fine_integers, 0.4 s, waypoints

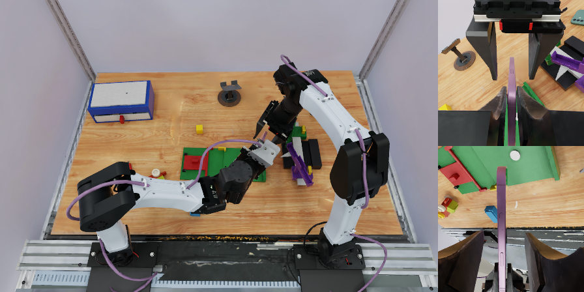R 307 -114 178, 5 33 -94, -49 -81 -31, 45. L 259 -96 205, 87 -49 -10, -49 -81 -31, 8. Camera -196 -4 958, 52 2 -85, 1 -100 -2
30651,-11446,17812,-27064,7235,603,4510,25896,-9552,20534,20422,-9048,20188,763

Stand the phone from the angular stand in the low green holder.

30651,-11446,17812,-27064,7235,603,0,25898,-9559,20548,20419,-9044,20189,12
